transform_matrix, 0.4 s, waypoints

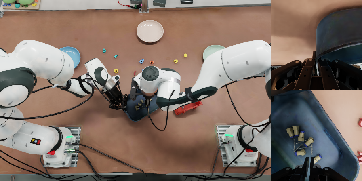R 232 -1 69, -1 -1 -100, 100 -10 -1, 8. L 163 140 59, -60 -45 -66, 49 -86 14, 5. Camera -50 57 1034, 33 1 -94, -1 -100 -2
right matrix: 0.096 0.995 -0.006 0.232 0.995 -0.096 -0.007 -0.001 -0.007 -0.005 -1.000 0.069; gripper: 0.008
left matrix: 0.632 0.495 -0.597 0.163 0.242 -0.857 -0.455 0.140 -0.736 0.143 -0.661 0.059; gripper: 0.005

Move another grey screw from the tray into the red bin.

right matrix: 0.088 0.996 -0.001 0.231 0.996 -0.088 -0.007 -0.001 -0.007 0.000 -1.000 0.013; gripper: 0.009
left matrix: 0.632 0.495 -0.597 0.164 0.242 -0.857 -0.455 0.139 -0.736 0.143 -0.661 0.059; gripper: 0.000
